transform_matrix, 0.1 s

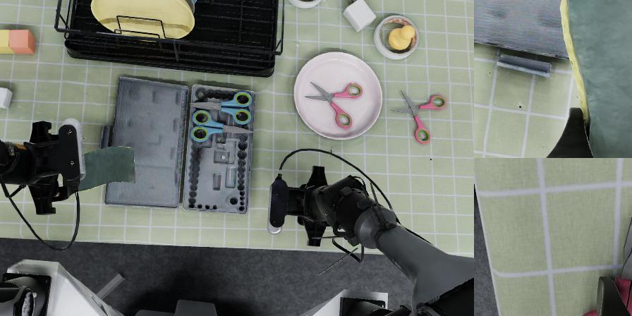R 199 -190 13, -1 0 -100, 100 -2 -1, 26. L 217 236 97, 5 -34 -94, -98 -19 2, 53. Camera 144 17 864, 16 -7 -98, 8 -99 9
right matrix: 0.017 1.000 -0.009 0.199 1.000 -0.017 0.001 -0.190 0.001 -0.009 -1.000 0.013; gripper: 0.026
left matrix: 0.182 -0.982 0.050 0.217 -0.920 -0.188 -0.344 0.236 0.348 0.016 -0.938 0.097; gripper: 0.053

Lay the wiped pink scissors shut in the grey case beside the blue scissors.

right matrix: 0.015 1.000 -0.009 0.199 1.000 -0.015 0.001 -0.189 0.001 -0.009 -1.000 0.020; gripper: 0.000
left matrix: 0.182 -0.982 0.049 0.217 -0.920 -0.187 -0.345 0.236 0.348 0.017 -0.937 0.097; gripper: 0.013
